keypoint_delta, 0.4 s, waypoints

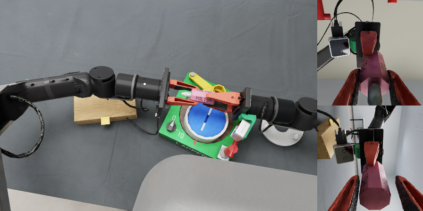R 129 586 212, -99 0 15, 0 -100 0, 43. L 87 589 222, 99 1 -15, 15 0 99, 30. Camera 787, 0 95 32, 100 0 0

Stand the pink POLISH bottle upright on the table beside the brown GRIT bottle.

R522499495500505499500496499 L480498504497498485501499512
